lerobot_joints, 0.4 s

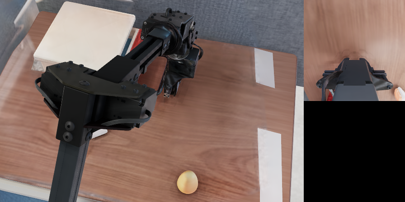R joints -8 40 -14 3 64 86, 418 -56 24, -3 0 -100, -100 6 3, 21. Camera 13 -118 612, 51 13 -85, 25 -97 0
{"j1.pos": -7.9, "j2.pos": 40.3, "j3.pos": -13.7, "j4.pos": 2.7, "j5.pos": 64.2, "j6.pos": 86.0, "grip.pos": 41}

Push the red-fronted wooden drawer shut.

{"j1.pos": -4.5, "j2.pos": 38.6, "j3.pos": -12.9, "j4.pos": 2.8, "j5.pos": 64.0, "j6.pos": 88.3, "grip.pos": 40}
